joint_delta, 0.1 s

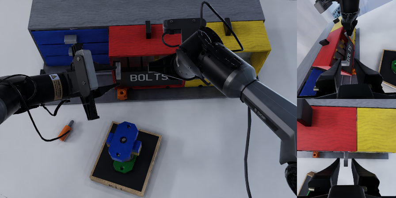R joints 37 112 -95 -14 57 37, 409 -58 140, 43 3 -90, 7 -100 1, 28. L joints -4 98 -50 85 -52 -20, 378 100 155, 46 -79 -42, -84 -22 -50, 30. Camera -9 17 755, 48 0 -88, 1 -100 0

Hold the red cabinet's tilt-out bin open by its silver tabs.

R498507501505496495499 L500500500500500500501
